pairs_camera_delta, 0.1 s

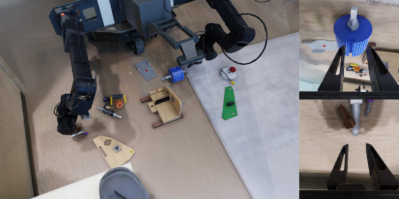R -381 148 1153, -12 57 81, 40 78 -49, 28. L 209 -195 1299, -36 53 77, 40 83 -39, 30. Camera 1129, 0 -52 -86

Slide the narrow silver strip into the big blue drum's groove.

R: position x=+1 y=-1 z=+2 rotation rx=+0.2 ry=-0.1 rz=-0.1 grip=-1 | L: position x=+0 y=+0 z=+0
